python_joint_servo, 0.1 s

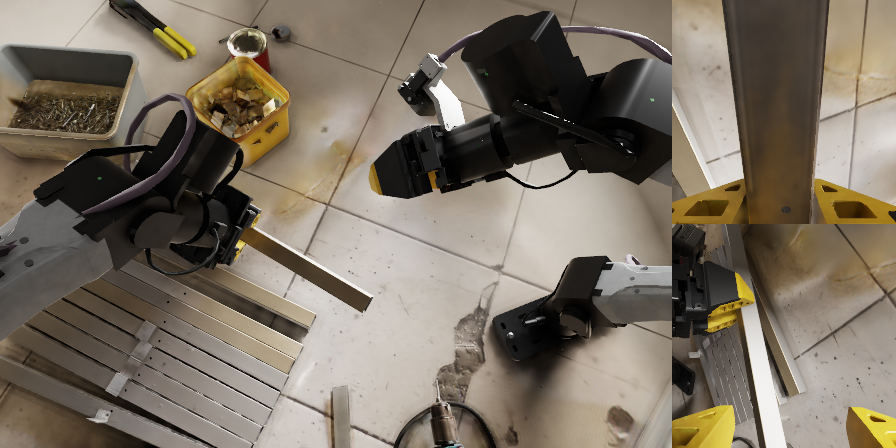R joints 36 63 60 -45 -19 39, 209 -176 230, 31 65 -70, 20 -76 -62, 50. L joints -55 113 94 -49 6 -94, 254 8 118, 15 -37 -92, 58 -72 38, 23. Camera 0 -12 683, 36 -17 -92, -36 -93 3
right.servo_j([0.637, 1.091, 1.045, -0.788, -0.336, 0.683])
right.gripper.move(0.050)
left.servo_j([-0.963, 1.968, 1.647, -0.856, 0.100, -1.634])
left.gripper.move(0.023)

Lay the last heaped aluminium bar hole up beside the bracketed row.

right.servo_j([0.674, 1.287, 1.280, -0.996, -0.017, 0.384])
left.servo_j([-0.938, 2.241, 2.019, -1.169, 0.028, -1.677])
left.gripper.move(0.000)
